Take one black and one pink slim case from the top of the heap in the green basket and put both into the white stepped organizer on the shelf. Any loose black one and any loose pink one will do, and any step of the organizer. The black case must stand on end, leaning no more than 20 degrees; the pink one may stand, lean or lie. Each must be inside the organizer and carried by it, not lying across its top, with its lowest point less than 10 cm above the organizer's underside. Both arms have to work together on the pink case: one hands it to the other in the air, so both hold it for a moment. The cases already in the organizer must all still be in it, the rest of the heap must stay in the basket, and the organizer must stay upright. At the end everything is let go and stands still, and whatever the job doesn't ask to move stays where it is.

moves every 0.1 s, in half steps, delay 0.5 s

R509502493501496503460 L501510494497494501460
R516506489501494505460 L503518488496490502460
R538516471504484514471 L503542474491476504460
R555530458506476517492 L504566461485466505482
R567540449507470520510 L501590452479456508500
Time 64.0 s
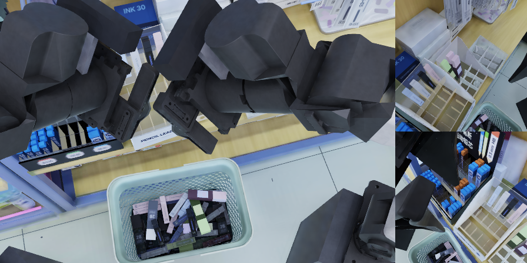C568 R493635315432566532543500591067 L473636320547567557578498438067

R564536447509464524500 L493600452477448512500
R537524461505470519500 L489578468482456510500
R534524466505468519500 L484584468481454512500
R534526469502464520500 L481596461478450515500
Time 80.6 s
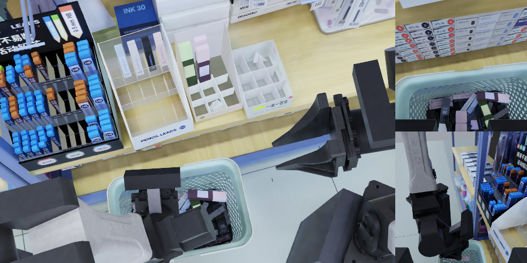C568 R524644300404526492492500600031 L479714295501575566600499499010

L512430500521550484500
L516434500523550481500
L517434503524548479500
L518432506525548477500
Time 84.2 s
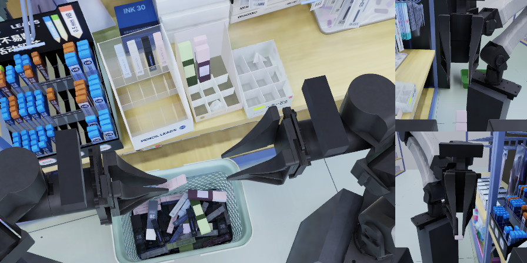C568 R507651298402506481481500598031 L486655294598511519519498402010

hold
hold
hold
hold
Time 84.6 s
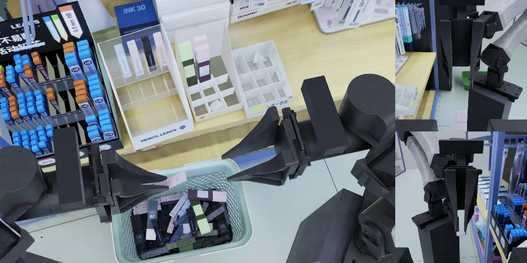C568 R507651298402506481481501598031 L486655294598511519519498402010

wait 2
R483498497
R465498493
R447496492
R441492502
R445484512506508506500
R458472520508510510500
R462460522511508513500
R463458520511508513500
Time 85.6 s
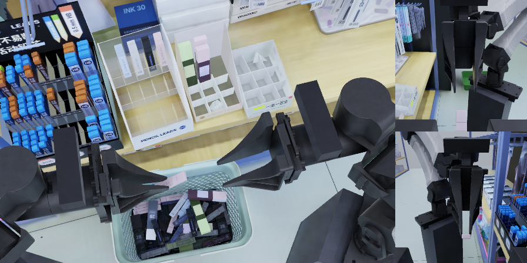C568 R503653294403508477477503597031 L486655294598511519519498402010

R463462515509506512500
R465464512507504511500
R473466514506504510500
R473466514506504510500
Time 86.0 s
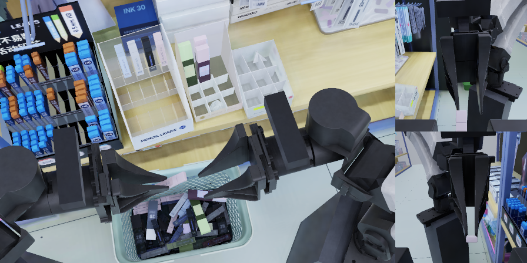C568 R498656293403511478479506598031 L486655294598511519519498402010

R472466512507504511500
R469468510506502510500
R473468510506502510500
R479466513506502510500
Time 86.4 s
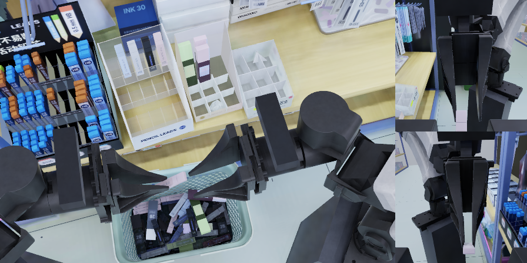C568 R494656293403510479479505598031 L486655294598511519519498402010

R483464513506502510500
R486466513506502510500
R487468511506502510500
R487470511505500507500
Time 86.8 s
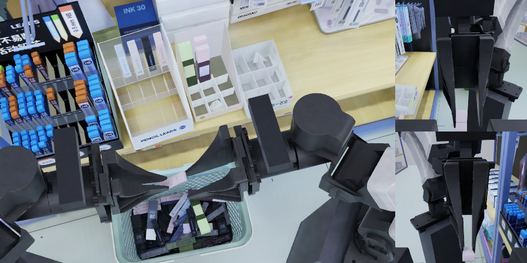C568 R492656293403510479479505598031 L486655294598511519519498402010

R489474507505500507500
R493482505504500505500
R499494502
hold
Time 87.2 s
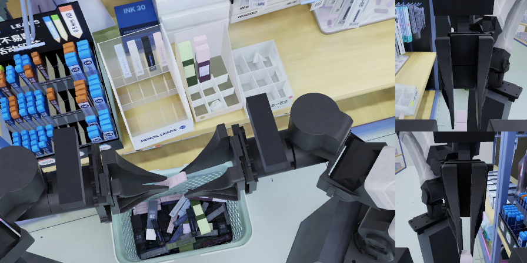C568 R491655293402509480480504598031 L486655294598511519519498402010

R500502500498500499475
R500502500498500499475
R500502500498500499487
hold
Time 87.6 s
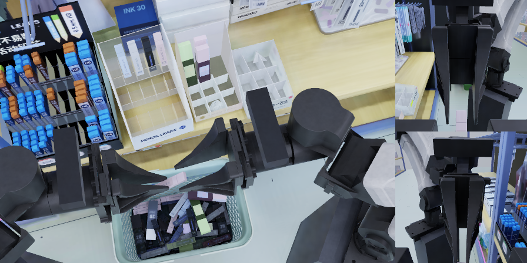C568 R490651294402506480480501598031 L486655294598511519519498402010

hold
hold
hold
hold
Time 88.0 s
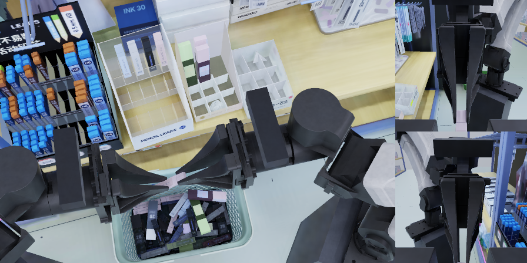C568 R490652294402506480480501598011 L486655294598511519519498402010

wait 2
L500498500500500500514
L500498500502500501512
L500498500502500501509
hold
L499496502
L501494503
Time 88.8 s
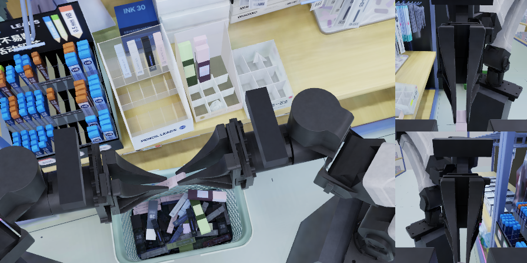C568 R490652294402507480480502598010 L486656294598511519519498402019

L501494503
L501494503
L496494502
L495494501
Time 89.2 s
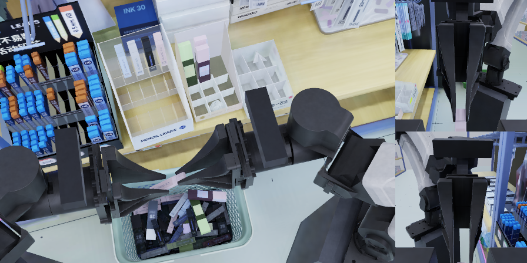C568 R490652294402507480480502598010 L486656294597512519519497402021

L473500495
L453506493498498499500
R503500502501502498490 L442522489494492506500
R506498506500506496490 L446536482488488512500
R511496513498514487490 L463552481479480520500
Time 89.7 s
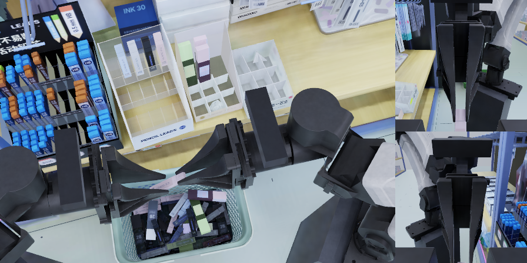C568 R490652294402507480480502598010 L486655294598511519519499402021

R515494522497522482490 L475566488473470526500
R520498530495530474490 L480576498470458531500
R525510533492534465490 L479578504468452535500
R529524533489536459490 L473572514471446534500
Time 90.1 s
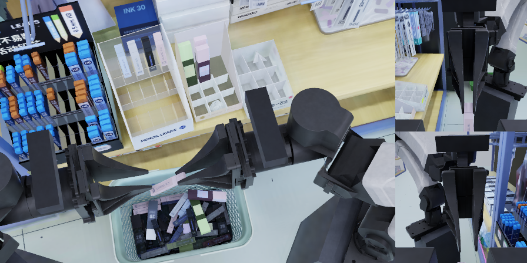C568 R490652295402508481481502598010 L478654294596510525526501403021

R534530534488538458490 L469562521474440533500
R536532533487538455490 L470550524477438531500
R539532532489538456490 L472538528480438530500
R539526532488538458490 L471534529482436527500
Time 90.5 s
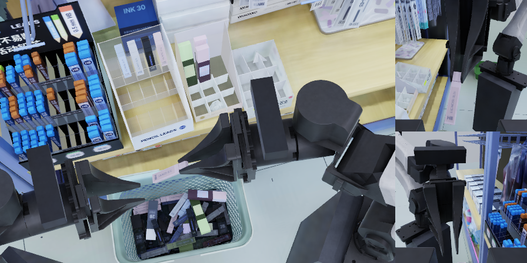C568 R491646300401514495495503600010 L476662290590526535538495407021

R539526532488540458490 L472532528482438527500
R539526532488540458490 L473534522483438525500
R540528530486540457490 L476530521484440523500
R545528531486540457490 L485530517481440517500
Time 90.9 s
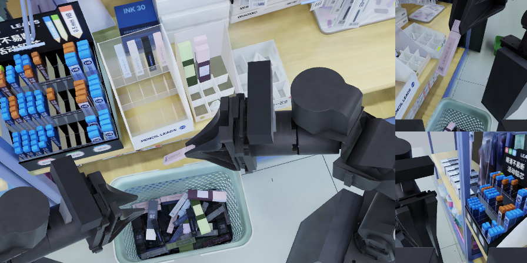C568 R494646305405530512514506599010 L474671290574545550558494419021

R545526531488540458490 L495530513479442513500
R543524530487540460490 L503534506475444506500
R539524528488540461490 L512534503473446503500
R528524528486538464490 L519536499472446500500
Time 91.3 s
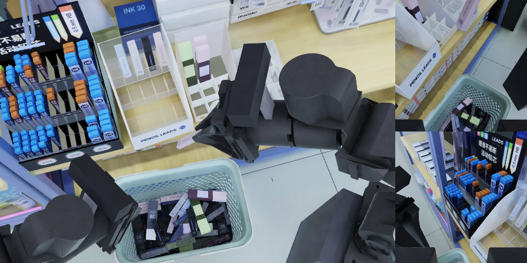C568 R497645310413544525530505595010 L471678291554560559574499433021

R516524528486538469490 L523538497470448499500
R501526531485536475490 L525538494470448499500
R490524529484536479490 L523540493470448499500
R483524529483534481490 L523542493469448501500
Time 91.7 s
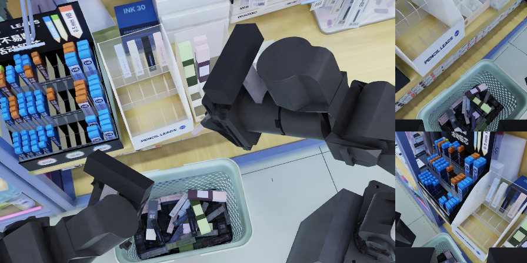C568 R500645316428558537548503588010 L471684291532572561589500454021

R477520528484534484490 L524544491468448500500
R477518528484534484490 L526546487465450500500
R477516528486534485490 L524546486465450500500
R478518526484534484490 L527552486466452499500
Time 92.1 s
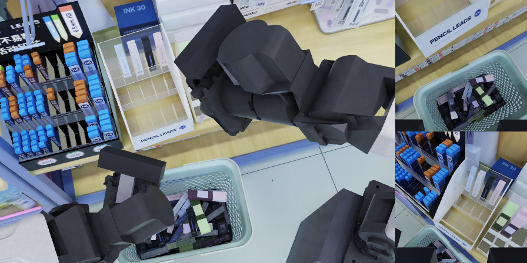C568 R498647322445570545564501577010 L474692290513583555598498479021

R478520526484534484490 L531558483468454500500
R481524524483534485490 L538570487475464499500
R489528523483532485490 L544578491483474497500
R496530519483530485490 L547574495490482494500
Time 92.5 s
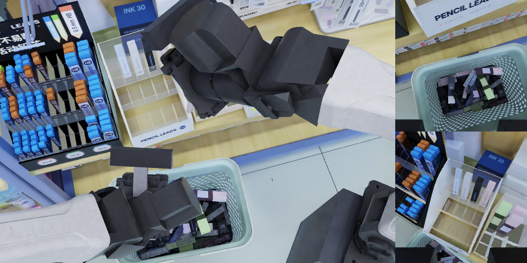C568 R492648328456576548575501566010 L477699289499590543600500501021

R499530518485530486490 L557576501496488491500
R499532522484530488490 L568576507500492488500
R499532525484532488490 L576582509504494486500
R505528519487526490490 L563560507504496486500
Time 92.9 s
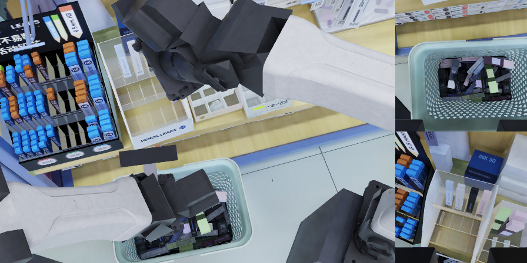C568 R486649333467581549584501555010 L480710287489595530598506517021

R509528512490520489490 L559562507503496488500
R513530505490516489490 L556568507503496488500
R507530509491516492490 L560586508502496489500
R507528509492512493490 L546568504502496489500
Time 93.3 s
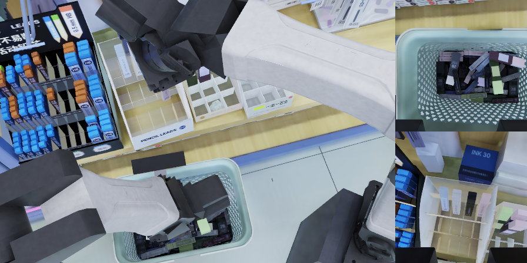C568 R483652336475584547589501545010 L484720287487595528598507520021

R510530506494510494490 L537568503501496491500
R512528503497506494490 L536572505502498489500
R511532502496506495490 L538590506502498489500
R511534502497504494490 L529600506501498491500
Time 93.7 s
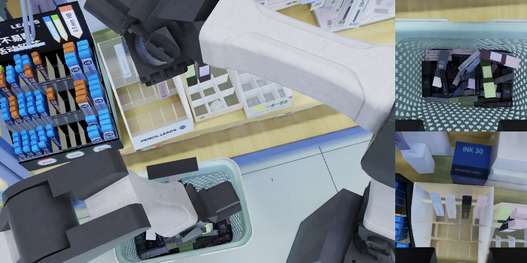C568 R482654338480587546592501538010 L489730288488595529598506520021

R511536502497504494490 L522592506502498492500
R508532502498504496490 L524578510502498489500
R508530502 L526556511503498488500
R508528502 L526546515502498489500
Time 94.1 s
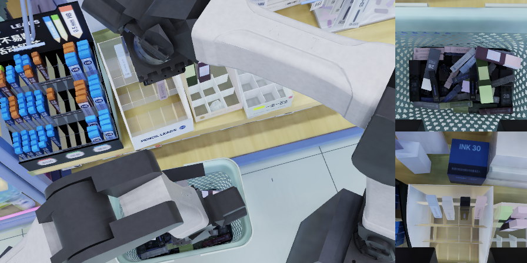C568 R482656339482587545593501536011 L492743288488595529598506520021

R507524504 L522542513503498490500
R507520504 L518542513502498492500
R507520504 L510540511
R508518502 L504536509
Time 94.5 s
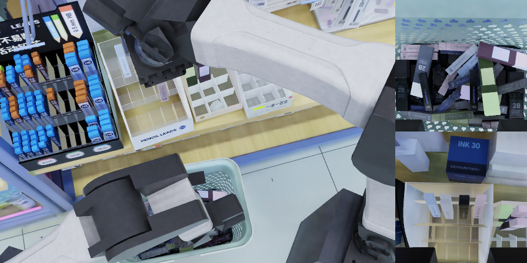C568 R482658338483588545593500536011 L492753288488595529598506520021

R506512501 L506532510
R502508501 L506530510
R500504500 L507532511
L506532510
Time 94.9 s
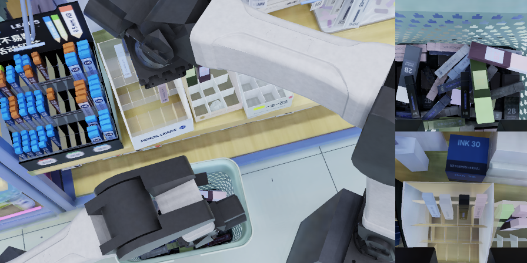C568 R482659339483588545594500535010 L494758289490595530598503520021

L505526507
L503520506
L502516504
L504516505
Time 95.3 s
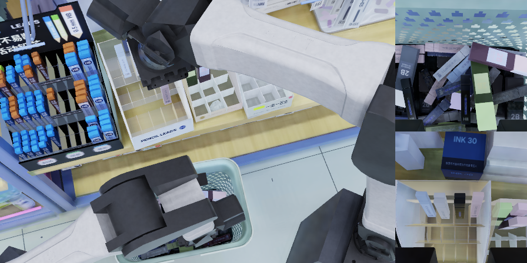C568 R483660339484588545594500534011 L494760290491595530598503521021

L502516504
L502516504
L501514503
L502508501
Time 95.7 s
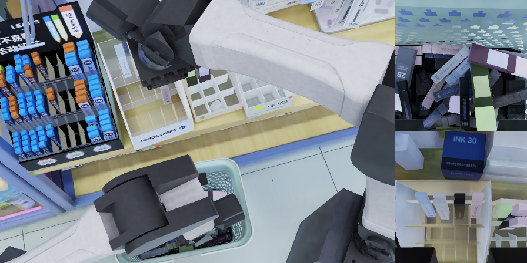C568 R483660339484588545594500534011 L494762291491595530598503521021

L504502500
L506500501
L504500500
hold
L497500498
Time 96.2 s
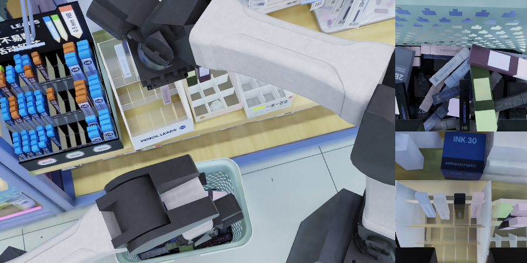C568 R483660339484588545594500534011 L494764291491595530598502521021

L495500497
L495500497
L495500497
L495500497
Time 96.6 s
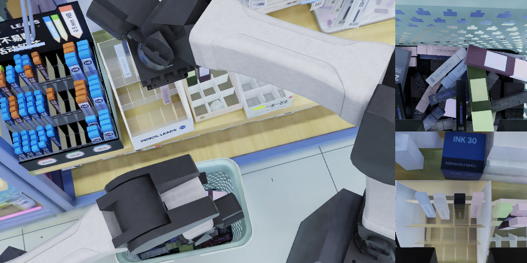C568 R483660339484588545594499534011 L495764292493595530598501521021

L497500498
R500508500 L496502500
R500514500 L495504501
R499520502 L495508504
R496520502 L496510507
R493512505 L498508508
R490510506 L502506508
R489508507 L506504510
R489510507 L508504510
R491514507 L507504511
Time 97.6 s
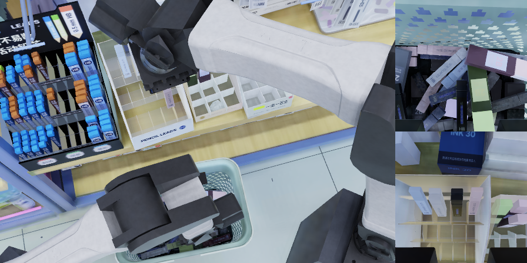C568 R484664338486589543594498534011 L494765292492595530598502521021

R490514506 L507506511
R491508507 L507504511
R490502506 L508502510
R490498506 L509500508
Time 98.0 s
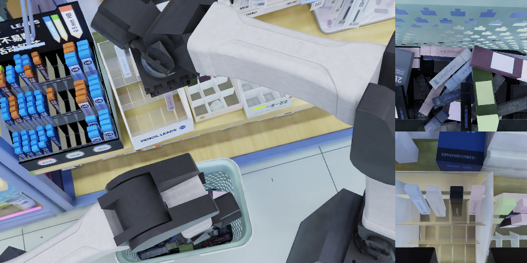C568 R484667338486589543594498534011 L493766292491595529598503521021

R491496507 L509500508
R493496505 L508500507
R494496503 L508500507
R495496504 L507500504
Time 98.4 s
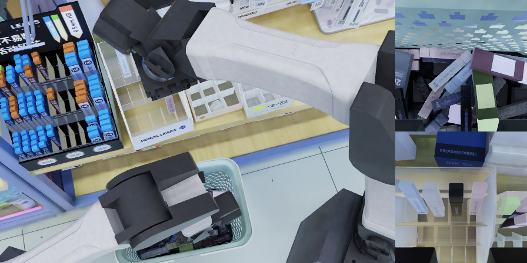C568 R484669338486589543594498534011 L493766293491595529598503521021

R496498502 L507500504
hold
hold
hold
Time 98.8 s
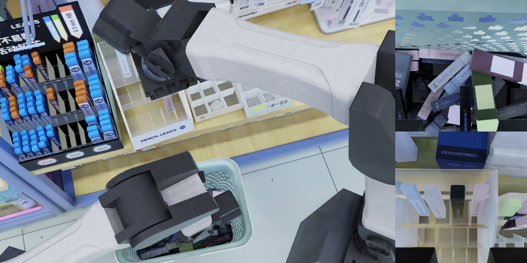C568 R483668339485589544594499534011 L493766293491595529598502521021

hold
R500502500 L498504499
R500506500 L498506499
R500512500 L498508499
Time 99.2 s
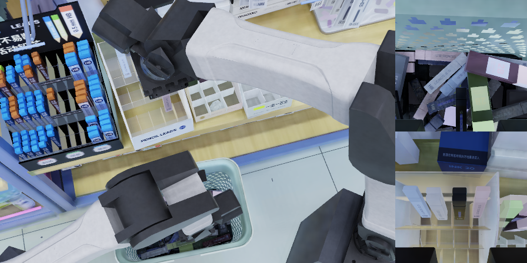C568 R483668339484588544594499534011 L494766294492595530598501521021

R500516500 L500508500
R500520500 L501508503
R499522502 L502508504
R499524502 L502508504
R497524501 L503506502
R497522501 L503504502
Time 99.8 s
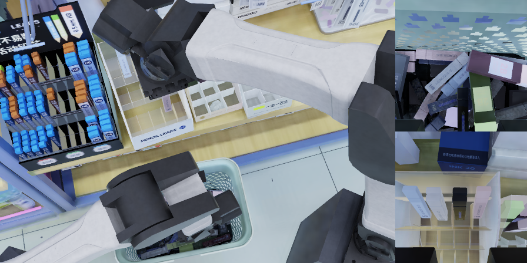C568 R483670339485588544594499534011 L494768293492595529598502521021

R496520502
R496520502
R496516502
R499510502
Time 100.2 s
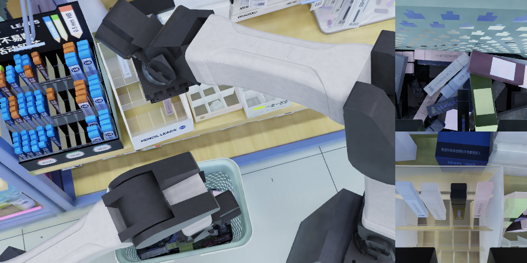C568 R483673339485588544594499534011 L494769293492595529598502521021

R499506502
hold
hold
hold
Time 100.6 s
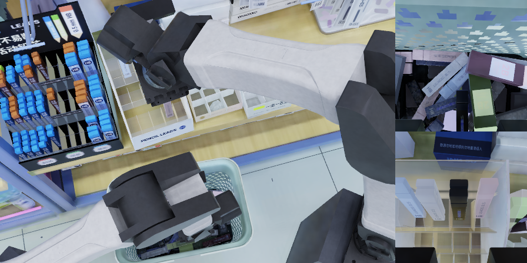C568 R483676339485588544594499534011 L494769294492595530598502521021

hold
hold
hold
hold
